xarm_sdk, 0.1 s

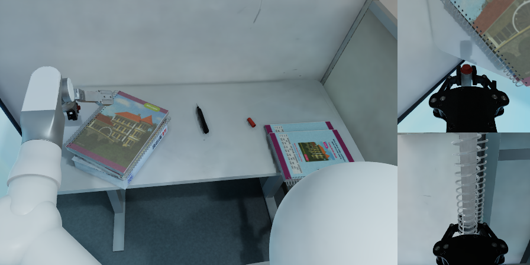R 459 -378 32, 100 -2 -1, -1 0 -100, 19. L 674 465 187, 54 7 -84, -83 -11 -55, 17. Camera 5 199 920, 59 -14 -79, -11 -99 9
right.set_servo_cartesian([458.6, -377.8, 32.2, -90.8, 0.1, -91.1])
right.set_gripper_position(227)
left.set_servo_cartesian([673.9, 465.4, 187.0, -146.6, 0.2, -82.5])
left.set_gripper_position(211)

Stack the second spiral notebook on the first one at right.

right.set_servo_cartesian([460.7, -383.2, 26.3, -90.2, 0.1, -91.6])
right.set_gripper_position(674)
left.set_servo_cartesian([674.8, 464.0, 189.9, -146.3, 0.1, -82.6])
left.set_gripper_position(0)
